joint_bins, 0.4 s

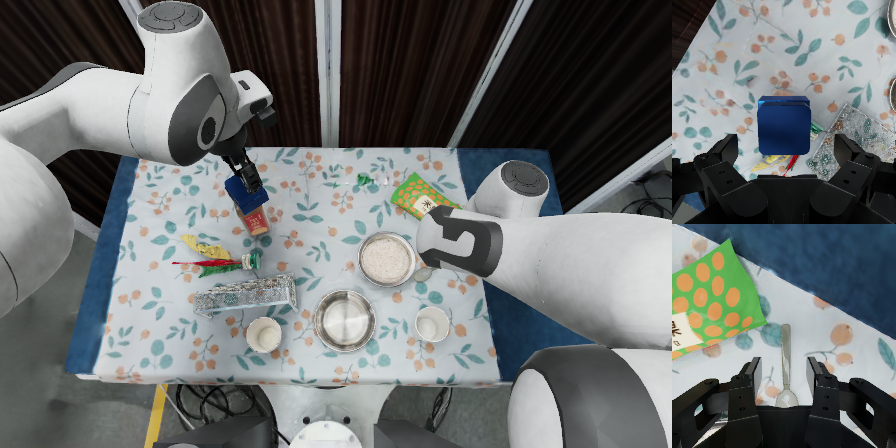R joints 4 13 -11 -142 5 156 3, 474 -315 72, 1 0 -100, -86 -51 0, 40. L joints 2 5 -13 -119 1 123 -6, 550 145 259, -1 -1 -100, -77 -64 1, 85. Camera 186 -40 880, 39 0 -92, 2 -100 1

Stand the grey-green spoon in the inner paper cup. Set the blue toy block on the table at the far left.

125 128 131 128 126 128 130 121 128 128 128 128 128 128 128 255
